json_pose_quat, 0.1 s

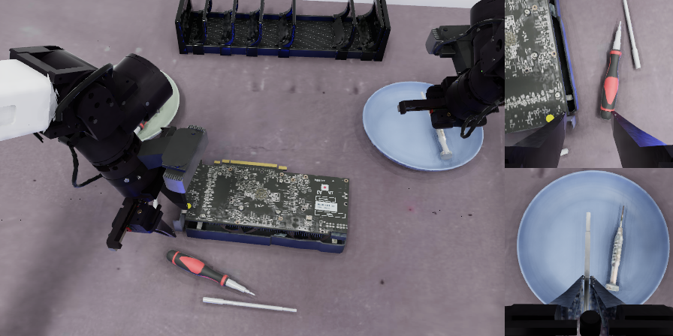R 471 -264 88, 40 10 -91, 20 -98 -2, 5. L 263 96 84, -3 -36 -93, -98 18 -4, 41. Camera -38 -41 621, 59 7 -81, 11 -99 0
{"right": {"position": [0.471, -0.264, 0.088], "rotation": [0.032, -0.972, -0.098, -0.211], "gripper": 0.005}, "left": {"position": [0.263, 0.096, 0.084], "rotation": [0.127, 0.628, -0.757, 0.131], "gripper": 0.041}}

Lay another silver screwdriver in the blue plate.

{"right": {"position": [0.483, -0.272, 0.076], "rotation": [0.016, -0.976, -0.065, -0.207], "gripper": 0.000}, "left": {"position": [0.247, 0.092, 0.077], "rotation": [0.136, 0.602, -0.778, 0.117], "gripper": 0.042}}
